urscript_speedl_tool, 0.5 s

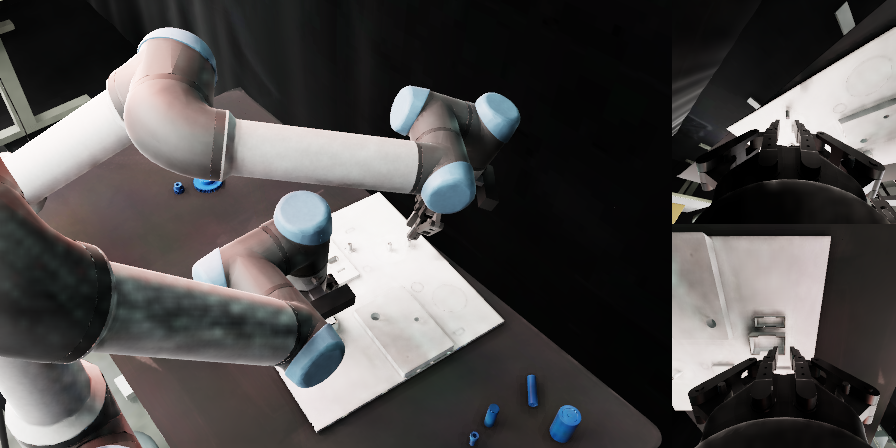R -60 904 617, -6 99 11, -85 1 -53, 20. L 149 903 826, -37 93 2, -5 0 -100, 24. Camera 967, 0 74 68, 100 0 0

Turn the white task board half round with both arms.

speedl(in_tool([0.004, 0.001, 0.029, 0.00, 0.00, 0.00]), a=5) # right
rq_move(194) # right
speedl(in_tool([0.011, 0.000, 0.027, 0.00, 0.00, 0.00]), a=5) # left
rq_move(182) # left
